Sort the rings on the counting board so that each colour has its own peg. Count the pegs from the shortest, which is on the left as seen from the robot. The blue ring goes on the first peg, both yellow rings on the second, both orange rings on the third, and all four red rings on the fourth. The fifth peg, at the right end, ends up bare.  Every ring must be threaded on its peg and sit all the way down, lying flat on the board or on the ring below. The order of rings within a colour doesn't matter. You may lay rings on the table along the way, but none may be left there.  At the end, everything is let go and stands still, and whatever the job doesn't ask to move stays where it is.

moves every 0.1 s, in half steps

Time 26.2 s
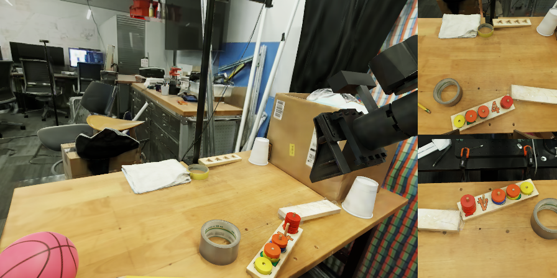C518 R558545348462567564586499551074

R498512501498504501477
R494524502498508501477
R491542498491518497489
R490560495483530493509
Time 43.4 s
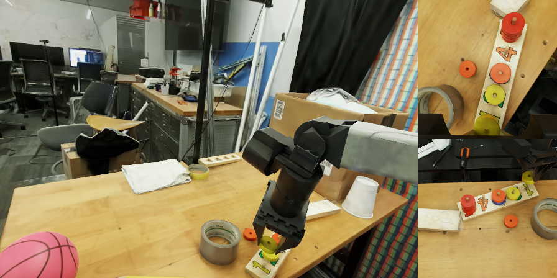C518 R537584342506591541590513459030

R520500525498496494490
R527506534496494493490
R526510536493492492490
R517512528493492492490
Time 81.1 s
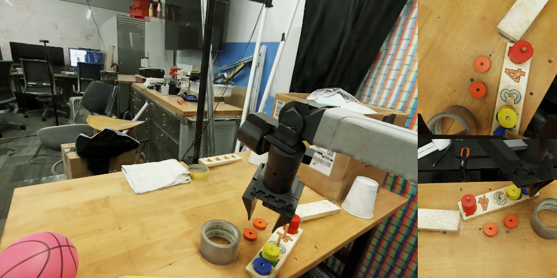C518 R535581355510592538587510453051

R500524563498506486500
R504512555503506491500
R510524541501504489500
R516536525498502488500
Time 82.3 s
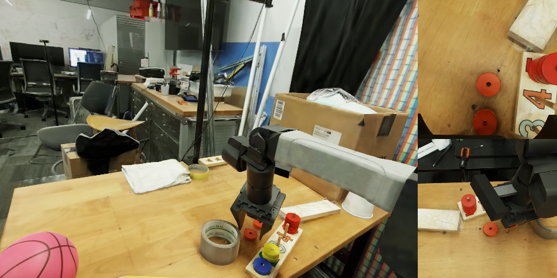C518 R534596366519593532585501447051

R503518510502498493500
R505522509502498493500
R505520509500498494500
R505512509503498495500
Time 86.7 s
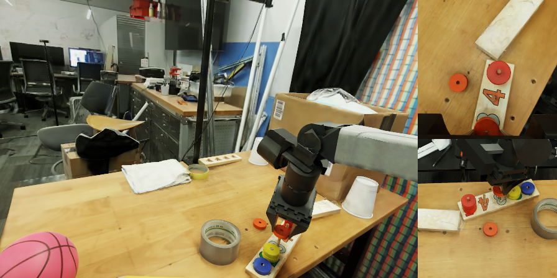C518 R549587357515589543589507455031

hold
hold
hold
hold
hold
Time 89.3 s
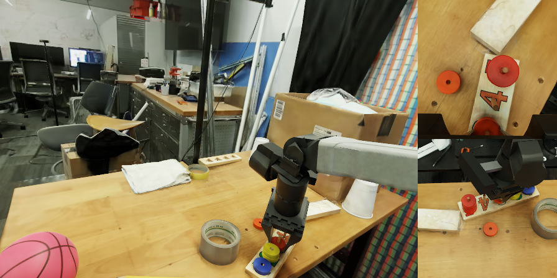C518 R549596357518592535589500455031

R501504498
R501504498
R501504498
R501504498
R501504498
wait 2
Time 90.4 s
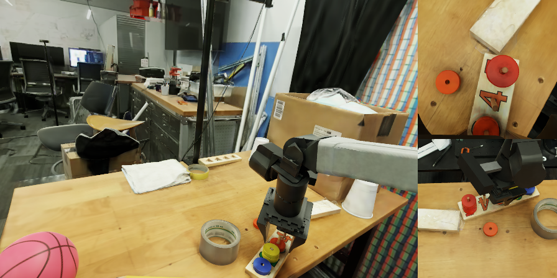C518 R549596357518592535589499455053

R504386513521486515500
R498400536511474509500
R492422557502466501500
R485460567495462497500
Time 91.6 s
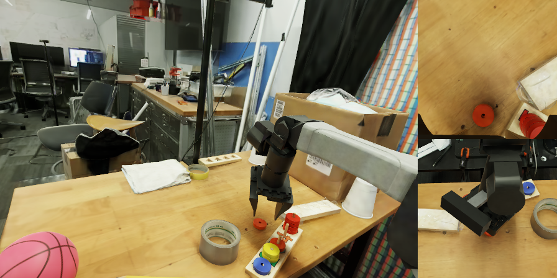C518 R544591376504593536599501487052

R491536513500498500500
R491530513
R491522513
R493520512502500501500
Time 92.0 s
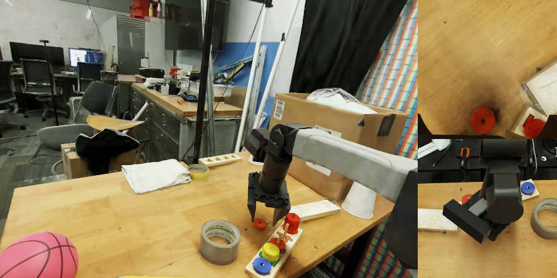C518 R544597376505594533599499487052

R493520512
R493516512502500501500
R493514512
R493512512
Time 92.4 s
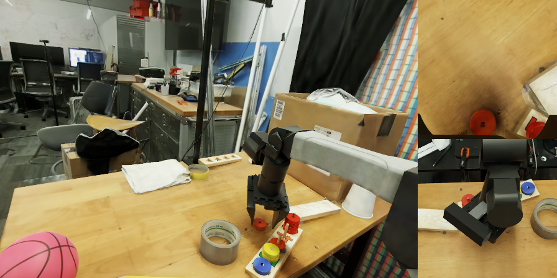C518 R544598376506594532599498488052

R493510512
R495508510
R493504511
R495504510
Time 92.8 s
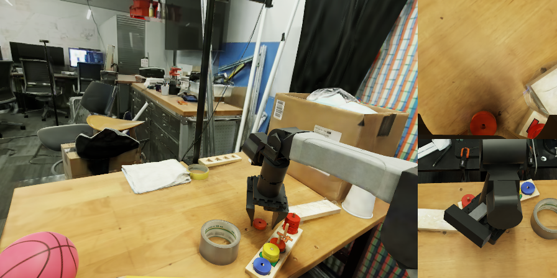C518 R544599377506594533599498488052

R495502510
R498502507
hold
hold
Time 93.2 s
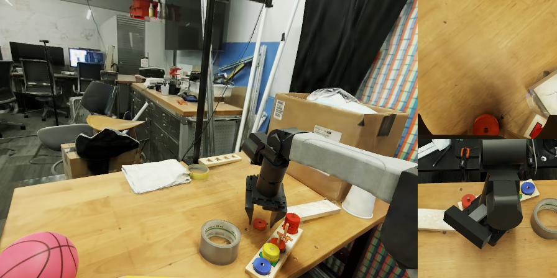C518 R543599378505594534599500488052

hold
hold
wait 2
R499500498499500498470
R498500499500502500470
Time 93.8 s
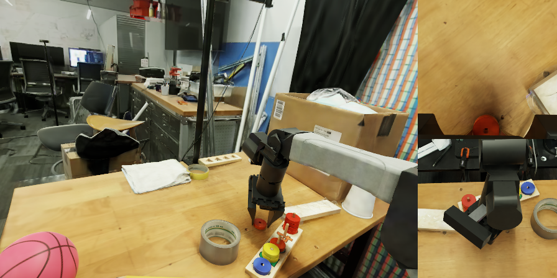C518 R543599378505594534599500488034

R498500499500502500483
R499500498498502501492
R498456501511502507491
R495412504523502514491
R499384496530502518490
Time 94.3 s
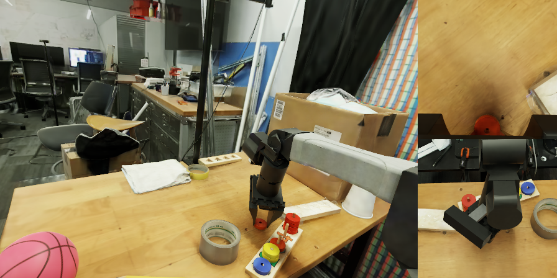C518 R543599378504594535599500488031

R500354487536504523490
R505344474536506523490
R506352463534510523490
R511386447526512517490
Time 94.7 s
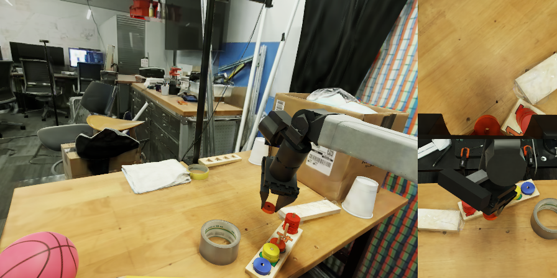C518 R546582374497589546599510487031

R516416435517516514490
R512442429509516510490
R511456432507516508490
R511476438503516503490
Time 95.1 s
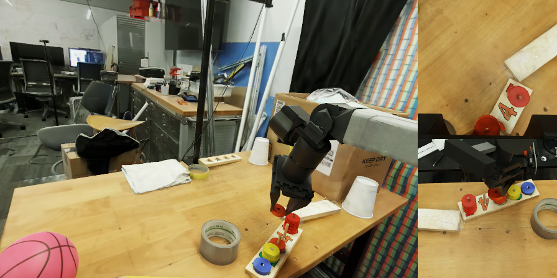C518 R548578364498589546598512482031

R512492444498516501490
R509488462501514502490
R508496472499512498490
R507496481499510498490
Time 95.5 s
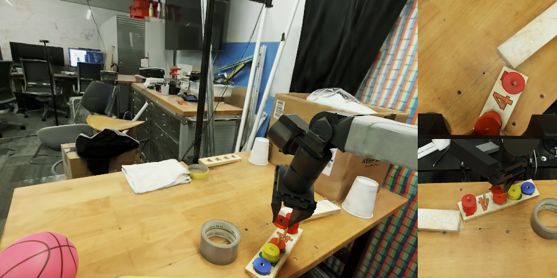C518 R548582360501590543597510478031

R505500482499508496490
R505506482496506495490
R505510482496506495490
R504512484496506495490
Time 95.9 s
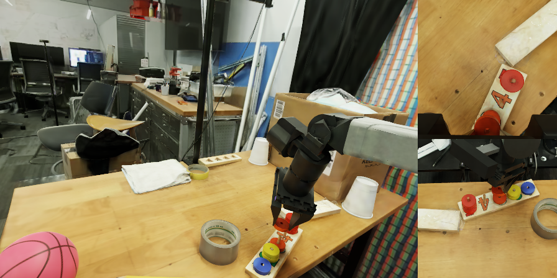C518 R549584359502591541597509476031

R504514486494504493490
R501514489494504493490
R501516489494504493490
R500510487496504495490
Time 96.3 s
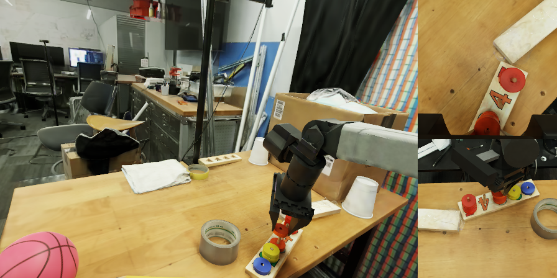C518 R549587358504592539597506476031

R502502487499504496490
R502498487
R502496487
R501492489
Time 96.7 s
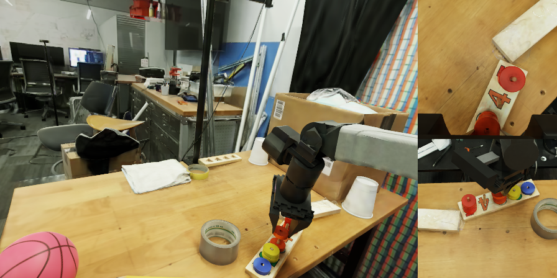C518 R549588358505592538597505475031

R499492490
R502490491
R504492493
R507492494
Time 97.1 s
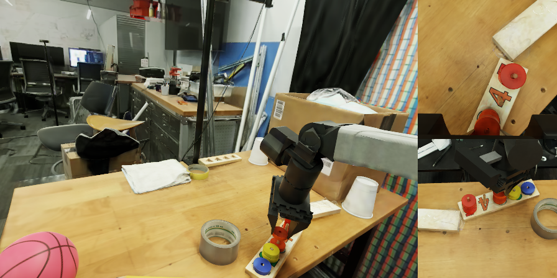C518 R548588357506592538597505475031

R505492496
R503492497
R502492499
R500490500
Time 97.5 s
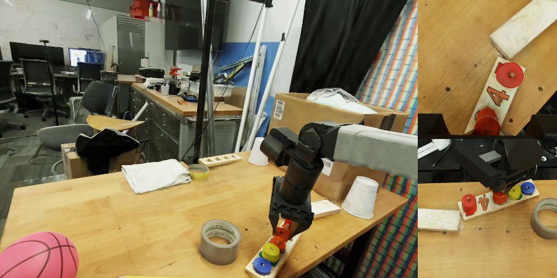C518 R549588357507592537596503474031

R500490500
R500492500
R498490501
R498492501
R499494502
R499496502
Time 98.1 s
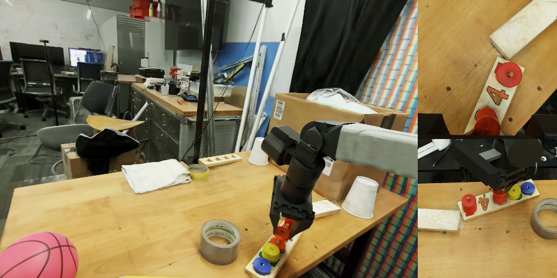C518 R549588357507592538596504474031

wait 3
R498498501501502502490
R498500501501504502490
R498508501498504501490
R498516501496504499490
R498522501495504497490
R496528501493502496490
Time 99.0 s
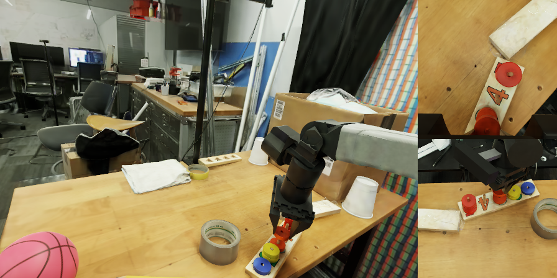C518 R549588357507592538596504473031

R498534501492502494490
R497540503490502495490
R497544503489502493490
R497546503489502493490
R496544501489502493490
R499538502490502495490
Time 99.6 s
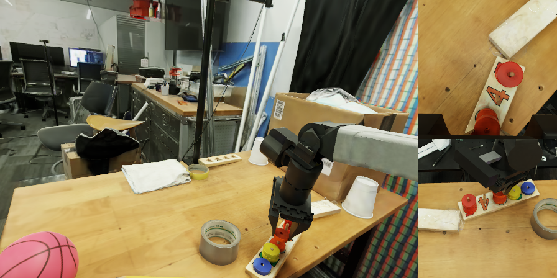C518 R549589357507593537596503472031

R499536502490502495490
R498536501490502495490
R496536501490500495490
R496530501492500494490
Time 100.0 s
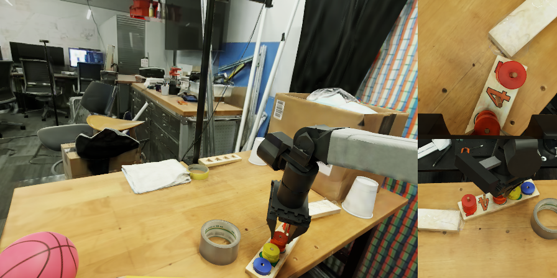C518 R549592357509593534596501472031

R498516501
hold
hold
hold
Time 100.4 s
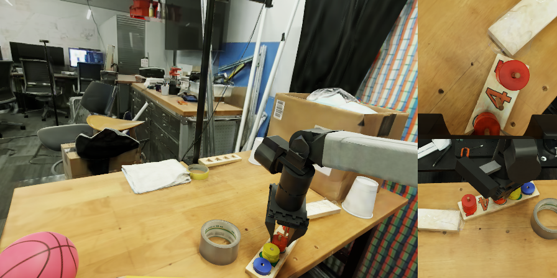C518 R549593357510594533596499472030

R501466498508500506521
R505436494516500510521
R523426506514506511516
R540416515513512509500
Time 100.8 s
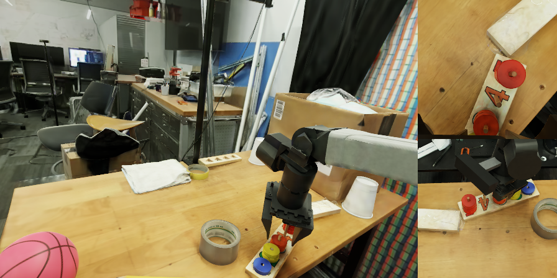C518 R549590357510594534596500471052

R548420540512516507500
R557432558510522505500
R557448564505522503500
R540480542499514498500
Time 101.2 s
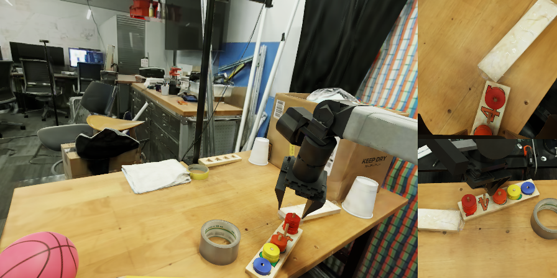C518 R557578367509591541592508461051

R533512534490512495500
R530526524485510492500
R528520529488508493500
R524524518493506496500
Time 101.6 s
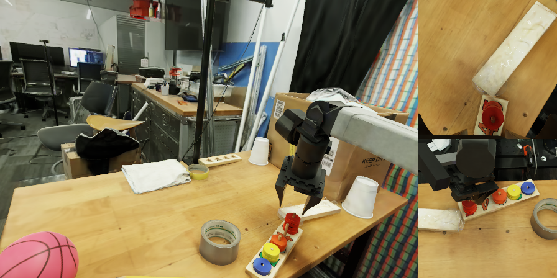C518 R559581373513592536590504457051

R518524503493504496500
R509526495495500497500
R505530494495500497500
R505534494495500497500
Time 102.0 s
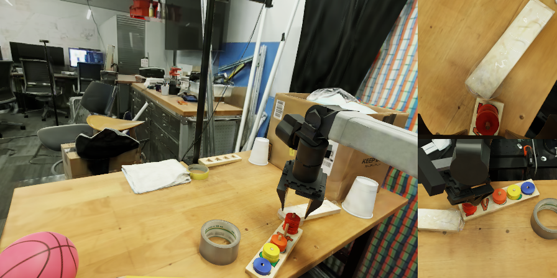C518 R561584373515593532589501455051

R501526502498500499500
R498524507
R497524509500500500500
R498526509
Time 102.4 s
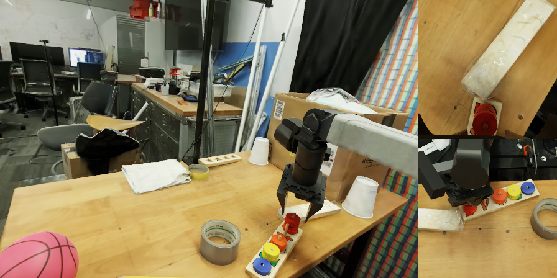C518 R562586372516594530589499455051

R498522509
R498520509
R497518509
R498518509
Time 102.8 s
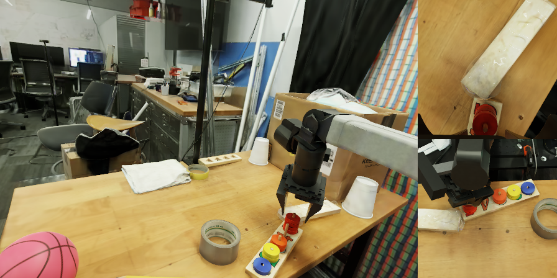C518 R562587372516594530589499455051

R498518509
R498516507
R498508507
R499502504
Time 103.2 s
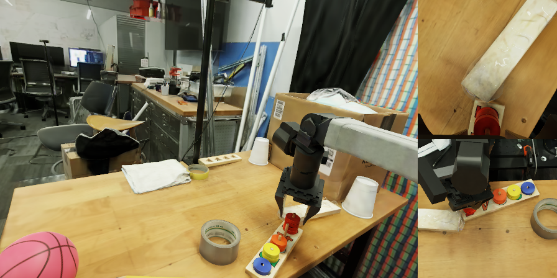C518 R561589373516594530589499455051

hold
hold
hold
hold
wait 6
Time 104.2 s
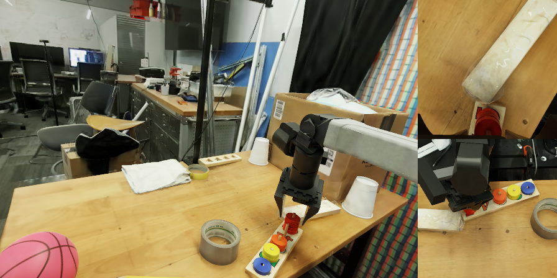C518 R561589373516594530589499455051

R502498499498496499470
R501500498497492497470
R501500498497492497484
R499500498497494497492
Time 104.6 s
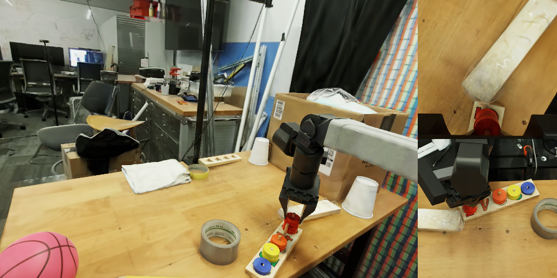C518 R561589373516594530590499456030

R501466498507496502492
R501434498515496508492
R501422498519496509490
R501410496522496510490
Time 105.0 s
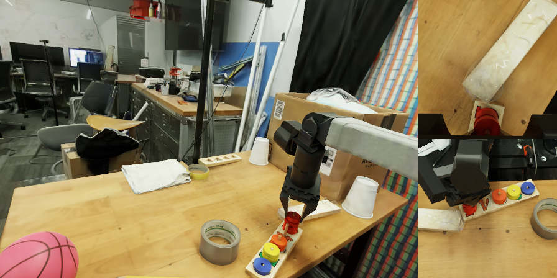C518 R562587373516593532590500456030

R501404498524496511490
R500406500524496511490
R493420498522498512490
R488430495522498510490
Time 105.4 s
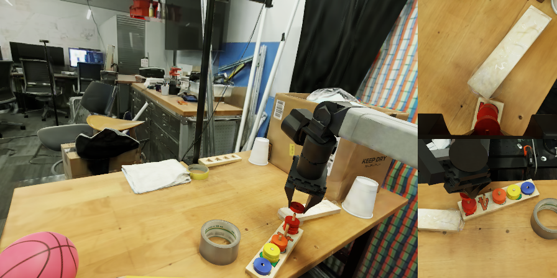C518 R562580373513592538590506457030

R480448481520500511490
R474462468517500509490
R467484460511502507490
R462496465508504506490
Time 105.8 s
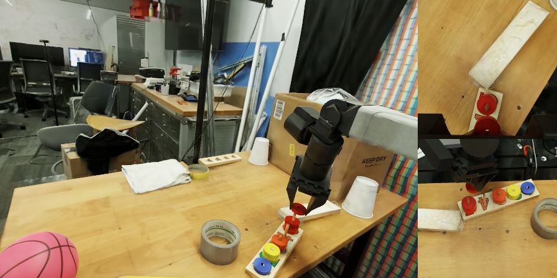C518 R561578368511591540590508457030

R470494482510504505490
R481498493509506503490
R488494502509506503490
R489494503509504503490
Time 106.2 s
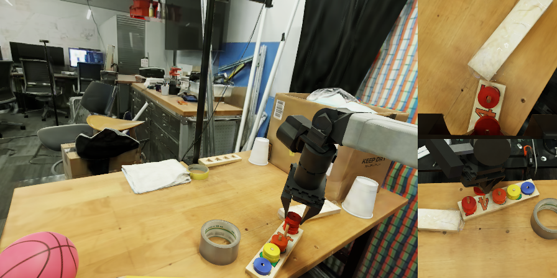C518 R558583365511592537590507456030

R489494503507502502490
R488496502506502500490
R486498502
R485504500504502501490
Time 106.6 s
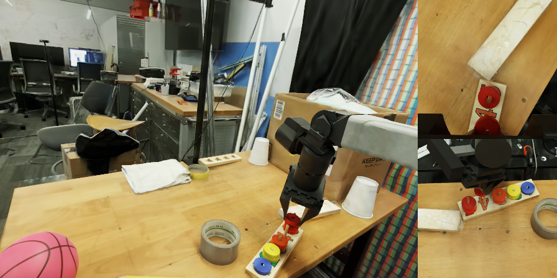C518 R557584365512592537589507455030

R487508500502502499490
R488506502
R489504503
R489504503
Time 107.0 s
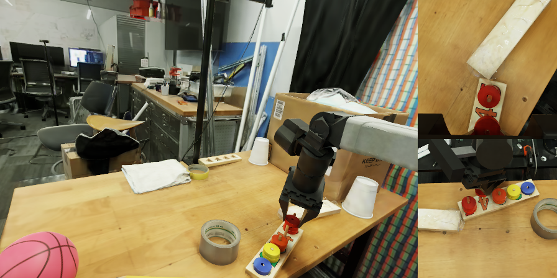C518 R557585364512592537589507455030

R489502503
R490504503
R490502503
R491502505
R495502504
R499504504
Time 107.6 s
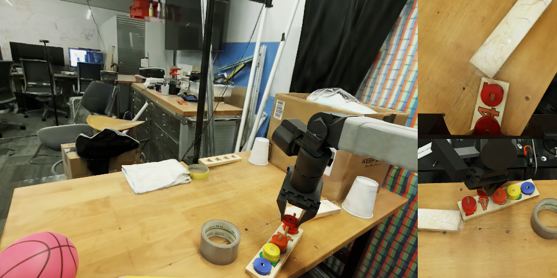C518 R556585364512592538589507455030

R499502504
hold
hold
hold
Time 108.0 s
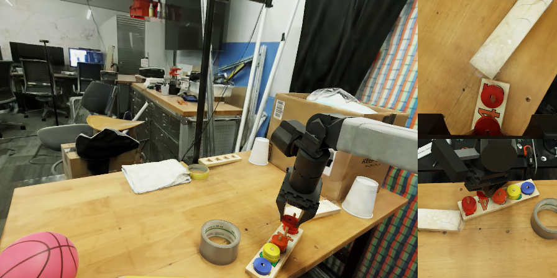C518 R556585365513592538589507454030

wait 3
R500498500
R500506500498500499490
R498512501
R498524501495500497490
R499530502493500496490
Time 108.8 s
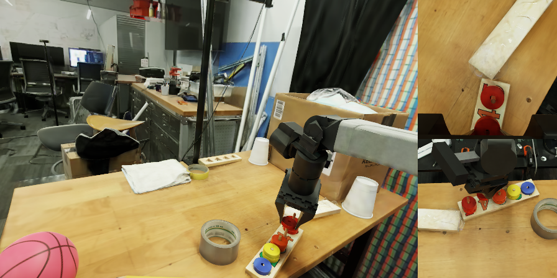C518 R555587365513592537589505454030

R498536501493500496490
R499536498493500496490
R501530498495498497490
R501528496
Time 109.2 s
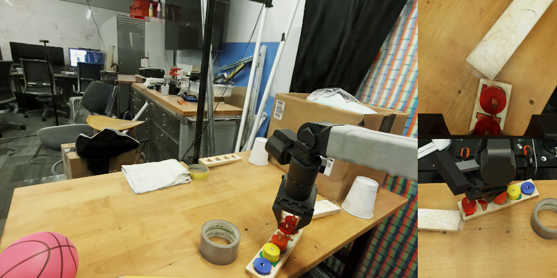C518 R555591365515593534589502454030

R501528496495498497490
R501526496493498498490
R499526498493498496490
R499524498493498496490
